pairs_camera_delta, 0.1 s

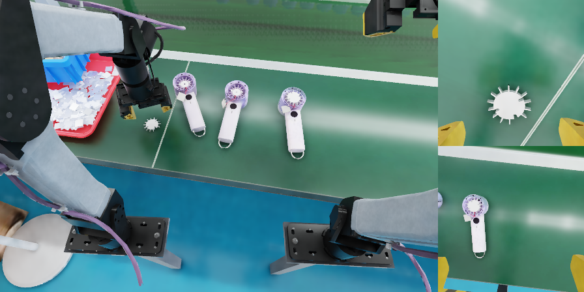R 292 -182 378, 4 5 100, 100 3 -4, 93. L -184 -91 634, -5 42 91, 95 -26 17, 67. Camera 549, -2 -51 -86

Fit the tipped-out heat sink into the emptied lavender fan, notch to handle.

R: position x=+0 y=+0 z=+0 | L: position x=-2 y=+8 z=-5 rotation rx=-4.9 ry=+3.3 rz=-1.2 grip=+1
